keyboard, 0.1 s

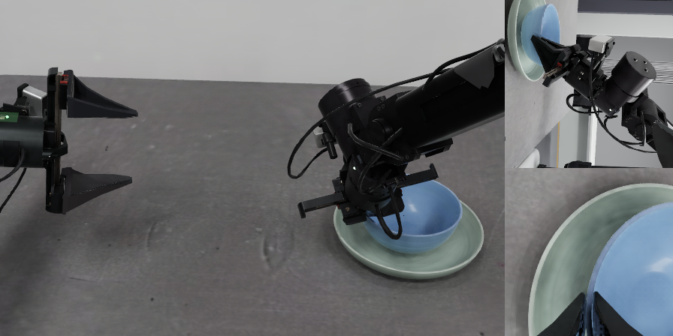R 145 536 693, 6 83 56, 97 -18 17, 4. L -146 402 640, 97 17 17, 17 -98 5, 83. Camera 592, 0 56 83, 100 0 0

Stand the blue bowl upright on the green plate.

R> r1 z23
